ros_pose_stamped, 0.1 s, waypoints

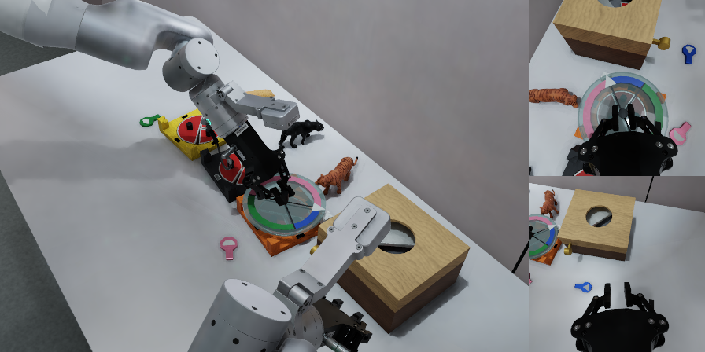R 474 -304 152, 68 18 -71, 25 -97 0, 21. L 583 -39 64, 25 -66 -71, -94 -35 0, 14. Camera 203 -529 717, 41 58 -70, 82 -57 0
right_pose: {position: {x: 0.4740, y: -0.3035, z: 0.1516}, orientation: {x: -0.916, y: -0.118, z: -0.380, w: 0.047}}
right_gripper: {position: 0.0208}
left_pose: {position: {x: 0.5831, y: -0.0395, z: 0.0637}, orientation: {x: 0.759, y: -0.527, z: 0.313, w: 0.217}}
left_gripper: {position: 0.0140}

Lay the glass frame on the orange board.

right_pose: {position: {x: 0.4741, y: -0.3036, z: 0.1522}, orientation: {x: -0.917, y: -0.112, z: -0.379, w: 0.053}}
right_gripper: {position: 0.0221}
left_pose: {position: {x: 0.5831, y: -0.0382, z: 0.0567}, orientation: {x: 0.760, y: -0.527, z: 0.313, w: 0.217}}
left_gripper: {position: 0.0000}
